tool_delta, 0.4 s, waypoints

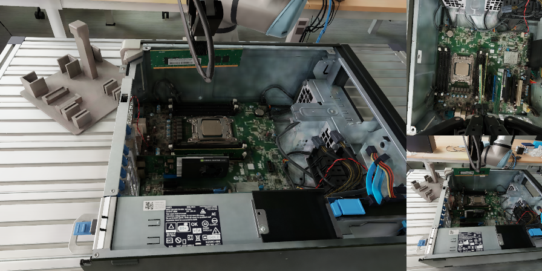R 8 227 368, -1 100 0, 15 0 -99, 1. Camera 486, 5 75 66, 100 -7 0

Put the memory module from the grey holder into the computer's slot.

R520511637497500507499
